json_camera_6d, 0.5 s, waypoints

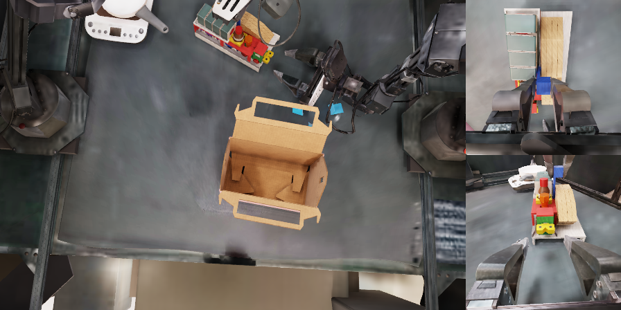R 119 -214 932, -86 -44 26, 49 -85 20, 47. L 13 -318 897, 3 22 97, 52 -83 18, 17. Camera 928, 1 -20 -98
{"right": {"position": [0.119, -0.214, 0.932], "rotation": [-0.130, -0.304, -0.944, 0.493, -0.846, 0.204], "gripper": 0.047}, "left": {"position": [0.013, -0.318, 0.897], "rotation": [-0.852, -0.504, 0.144, 0.523, -0.834, 0.176], "gripper": 0.017}}

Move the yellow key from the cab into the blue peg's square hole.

{"right": {"position": [0.117, -0.219, 0.935], "rotation": [-0.132, -0.298, -0.946, 0.498, -0.845, 0.196], "gripper": 0.047}, "left": {"position": [0.014, -0.318, 0.899], "rotation": [-0.852, -0.503, 0.146, 0.523, -0.835, 0.173], "gripper": 0.000}}
